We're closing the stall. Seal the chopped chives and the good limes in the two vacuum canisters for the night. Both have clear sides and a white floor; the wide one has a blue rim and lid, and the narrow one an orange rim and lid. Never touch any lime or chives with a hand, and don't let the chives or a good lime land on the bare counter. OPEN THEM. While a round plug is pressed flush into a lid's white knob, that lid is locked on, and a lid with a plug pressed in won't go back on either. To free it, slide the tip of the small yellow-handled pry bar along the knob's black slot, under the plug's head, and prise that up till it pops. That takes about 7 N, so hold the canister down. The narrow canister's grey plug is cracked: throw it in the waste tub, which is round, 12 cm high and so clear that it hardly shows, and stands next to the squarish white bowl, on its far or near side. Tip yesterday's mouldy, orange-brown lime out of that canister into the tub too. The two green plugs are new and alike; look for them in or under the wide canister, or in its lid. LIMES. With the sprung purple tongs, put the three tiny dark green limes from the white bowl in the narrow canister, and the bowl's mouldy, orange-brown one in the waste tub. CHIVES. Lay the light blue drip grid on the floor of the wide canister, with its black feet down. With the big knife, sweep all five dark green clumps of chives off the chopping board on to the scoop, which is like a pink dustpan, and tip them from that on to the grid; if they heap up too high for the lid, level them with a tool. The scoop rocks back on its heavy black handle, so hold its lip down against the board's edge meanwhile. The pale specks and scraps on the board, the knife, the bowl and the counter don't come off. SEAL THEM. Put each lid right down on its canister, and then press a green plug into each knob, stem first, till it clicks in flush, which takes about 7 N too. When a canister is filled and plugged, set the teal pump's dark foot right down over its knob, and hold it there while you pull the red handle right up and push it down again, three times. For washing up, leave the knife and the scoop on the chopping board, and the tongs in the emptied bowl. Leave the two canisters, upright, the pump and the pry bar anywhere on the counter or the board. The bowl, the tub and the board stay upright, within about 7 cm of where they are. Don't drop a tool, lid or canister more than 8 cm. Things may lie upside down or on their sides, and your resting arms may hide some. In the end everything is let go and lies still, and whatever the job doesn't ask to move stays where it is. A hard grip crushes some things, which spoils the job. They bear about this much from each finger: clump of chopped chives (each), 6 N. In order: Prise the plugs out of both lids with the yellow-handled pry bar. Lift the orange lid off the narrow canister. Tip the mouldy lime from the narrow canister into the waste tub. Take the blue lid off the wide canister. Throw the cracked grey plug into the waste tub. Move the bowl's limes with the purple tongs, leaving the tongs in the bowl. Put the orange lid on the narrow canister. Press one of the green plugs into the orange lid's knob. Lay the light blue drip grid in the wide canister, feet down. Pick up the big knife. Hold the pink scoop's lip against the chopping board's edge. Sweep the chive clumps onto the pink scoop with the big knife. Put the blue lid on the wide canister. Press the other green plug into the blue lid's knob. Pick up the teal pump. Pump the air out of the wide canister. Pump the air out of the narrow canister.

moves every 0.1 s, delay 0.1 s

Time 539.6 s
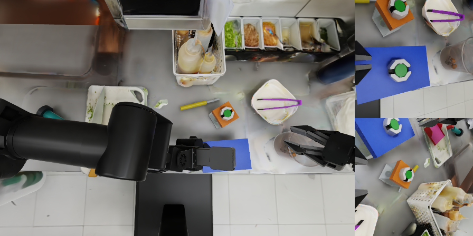C582 R586627252435565540552500585036e631550156 L527638241556583502499503400006e419580244

L487501503502502502500
L486501502
L486501503501502502500
L486501503
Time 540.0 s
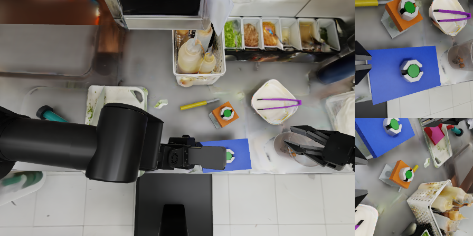C582 R586627252435565540552500585036e631550156 L521639243553585502497505400006e415579243

L487501503501501502500
L487501502501501502500
L487501502501502502508
L487501503501502502508
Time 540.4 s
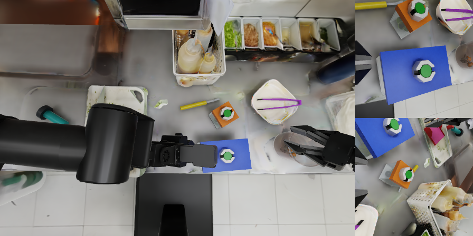C582 R586627252435565540552500585036e631550156 L516641244550586502495505400008e411577242

L487501503501501502506
L486501503501501502500
L486502502501502502500
L486501502
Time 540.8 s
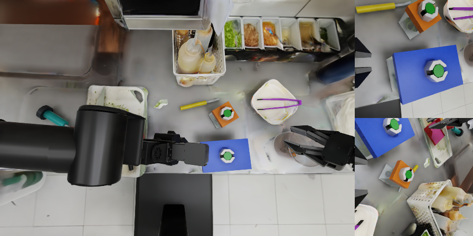C582 R586627252435565540552500585036e631550156 L510642245547588502493506400014e407575240

L487501502501502501500
L488501503501502502500
L488501502501501502500
L487501503501501502500
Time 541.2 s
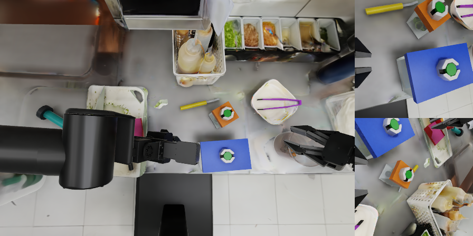C582 R586627252435565540552500585036e631550156 L504643246545589501490507401014e404572238

L486501502501502502500
L487501503501502502500
L487501502
L487501502501501501500
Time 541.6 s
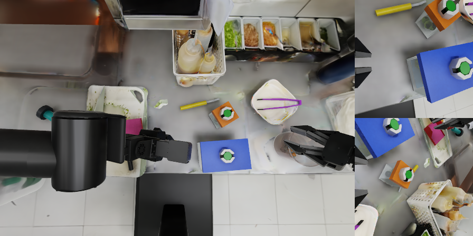C582 R586627252435565540552500585036e631550156 L498644247542591501488507401014e400570237

L487501502501502502500
L488501502501502502500
L488501503501502502508
L487501502501502502508
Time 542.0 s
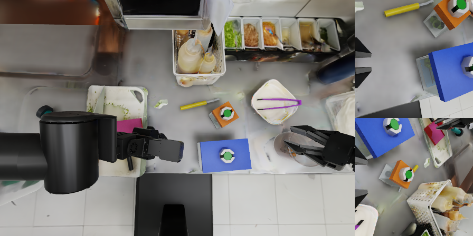C582 R586627252435565540552500585036e631550156 L493645248539592501485508401016e397568235

L487501502501501502506
L487501502501501502500
L487501503501502501500
L487501503501502501500
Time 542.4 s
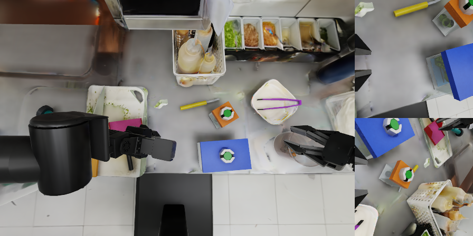C582 R586627252435565540552500585036e631550156 L487647250536593502483508402022e394566232

L487502502501501502500
L488501502501502502500
L488501502501502502505
L487501502501501502505
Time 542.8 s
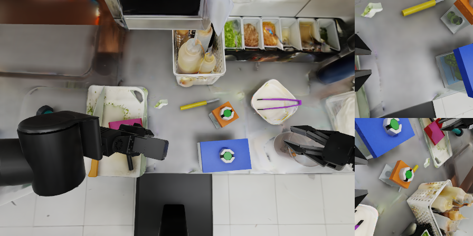C582 R586627252435565540552500585036e631550156 L481648251533594502481509402023e391564230

L488501502501502501500
L488501502501502501500
L487502502500501502500
L487501502500502502500
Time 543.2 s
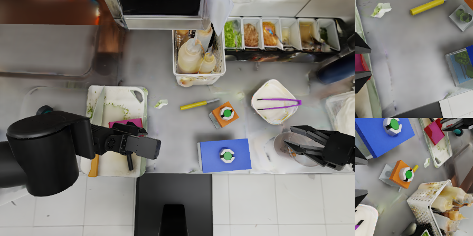C582 R586627252435565540552500585036e631550156 L475649252531595502479509403026e388563227

L487501503501502502500
L487502503
L488502503501501502500
L487501503
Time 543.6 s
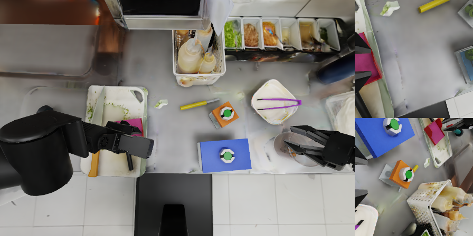C582 R586627252435565540552500585036e631550156 L470650253528596502476509403026e386562224

L487501503501502502500
L486502503501502502500
L487502503501501502500
L486501504501501502500
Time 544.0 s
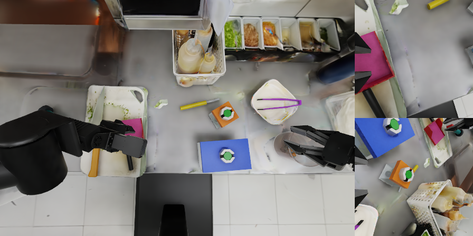C582 R586627252435565540552500585036e631550156 L464652254525597503474509404026e383560222

L487501503501502502500
L488501503
L488502503501501502509
L487502504501501502509
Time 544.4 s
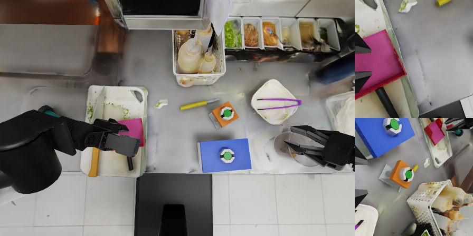C582 R586627252435565540552500585036e631550156 L458653255522598503472510405028e381560219

L487501503500502502506
L486501503501501502500
L487502504501501502500
L487502503501502502500
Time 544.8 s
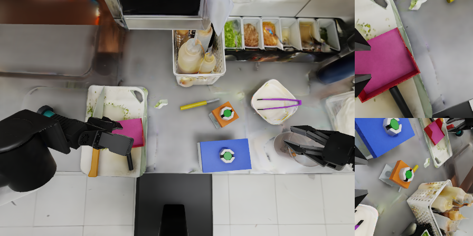C582 R586627252435565540552500585036e631550156 L453654257518598504470509405035e380559216

L487502503
L488502502500501501500
L487501503501501502505
L487501504501502502505
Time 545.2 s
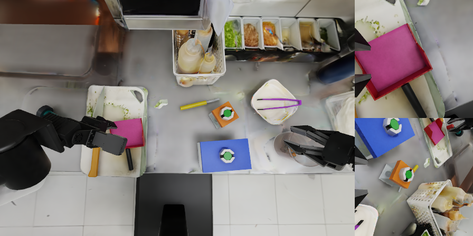C582 R586627252435565540552500585036e631550156 L447655258516599504467509406035e378559213

L487502503501502502500
L486502504
L487502503500501502500
L486501504501501502500
